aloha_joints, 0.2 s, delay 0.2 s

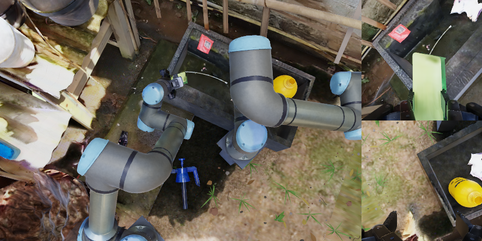R joints -44 -101 123 -113 -90 -38, -170 -673 469, 0 0 -100, 100 -9 0, 88. L joints 27 -53 107 -177 -92 -126, 428 -279 319, 20 -49 -85, -84 35 -40, 40. Camera 23 51 1727, 17 -16 -97, -69 -72 0
[0.464, -0.924, 1.863, -3.083, -1.608, -2.202, 0.46, -0.763, -1.756, 2.153, -1.981, -1.575, -0.661, 1.00]

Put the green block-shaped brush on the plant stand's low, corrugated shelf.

[0.577, -1.150, 2.095, -3.039, -1.622, -2.198, 0.00, -0.763, -1.756, 2.153, -1.981, -1.575, -0.661, 1.00]
